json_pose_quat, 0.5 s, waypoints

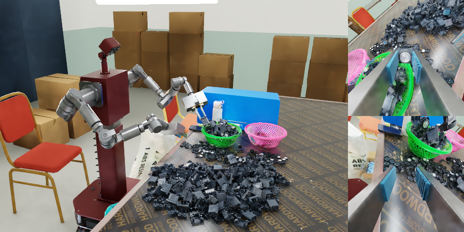R 501 -3 119, 33 74 -58, 94 -21 27, 33. L 587 134 202, 58 -57 -58, -80 -52 -30, 23. Camera 1034 -1616 863, -32 88 -34, 94 34 0
{"right": {"position": [0.501, -0.003, 0.119], "rotation": [0.182, -0.656, -0.602, -0.419], "gripper": 0.033}, "left": {"position": [0.587, 0.134, 0.202], "rotation": [0.088, 0.746, -0.484, 0.448], "gripper": 0.023}}

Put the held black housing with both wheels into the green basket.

{"right": {"position": [0.473, 0.075, 0.066], "rotation": [0.161, -0.830, -0.397, -0.358]}, "left": {"position": [0.623, 0.191, 0.202], "rotation": [-0.016, 0.867, -0.196, 0.459], "gripper": 0.000}}
